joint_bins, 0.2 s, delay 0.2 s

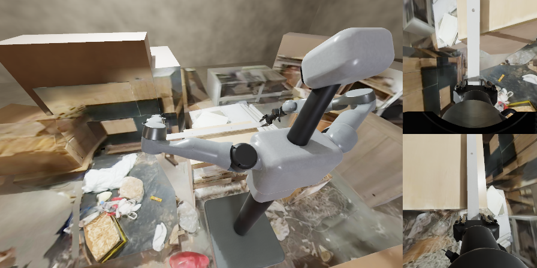R joints 56 30 -116 94 33 -8 -28, 579 -295 39, 44 26 -86, 89 2 46, 44. L joints 125 21 -66 -72 -14 -3 36, 566 578 42, 46 2 -89, -89 -1 -46, 44. Camera -317 438 867, 72 -15 -68, -20 -98 1

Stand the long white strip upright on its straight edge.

119 117 124 133 108 132 165 0 135 117 128 113 136 137 90 0
